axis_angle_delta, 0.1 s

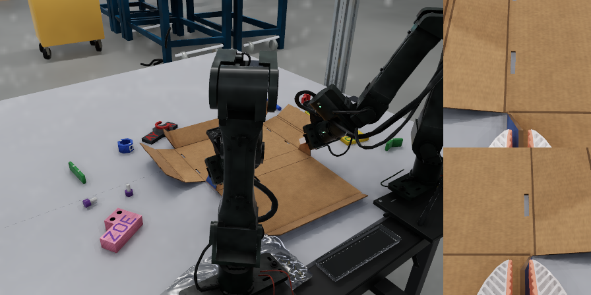R 298 -167 50, 77 -2 -64, -5 -100 -2, 11. L 310 130 50, 77 -4 -64, -5 -100 0, 10. Camera -404 589 625, 71 -48 -51, -56 -83 0

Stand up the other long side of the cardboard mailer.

right position: -0.6 -1.2 -0.4; rotation: -0.87 0.27 -0.41 1.4; gripper: 0.0
left position: -0.1 0.5 -0.4; rotation: 0.66 0.75 0.07 0.6; gripper: 0.0
